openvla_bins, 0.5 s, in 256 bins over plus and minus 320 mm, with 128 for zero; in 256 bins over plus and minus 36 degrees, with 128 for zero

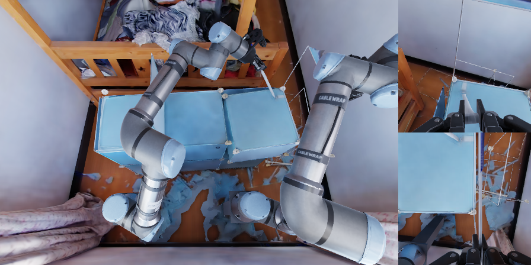R 527 -110 806, -1 38 93, 99 -12 5, 5. L 293 -307 930, 73 17 66, 25 83 -49, 20. Camera 1786, 0 -37 -93

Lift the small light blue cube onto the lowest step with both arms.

128 128 129 128 128 128 0 128 129 129 128 128 128 0
